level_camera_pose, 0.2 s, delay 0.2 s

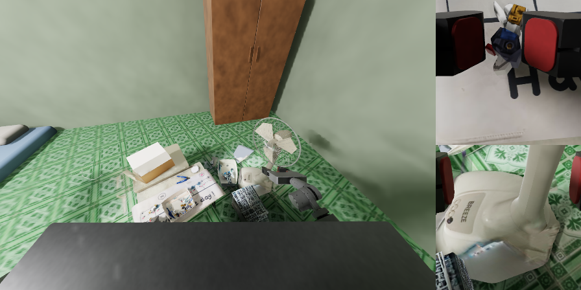R 420 830 559, 2 68 73, 100 -2 -1, 106. L -470 935 214, -23 83 50, 91 1 41, 10. Base. Camera 983, -1 70 71, 100 1 0
R605707390502568573600498499106 L383734303477583550591501541010 B500500500

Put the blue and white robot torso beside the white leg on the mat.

L383738303477584550591501541001
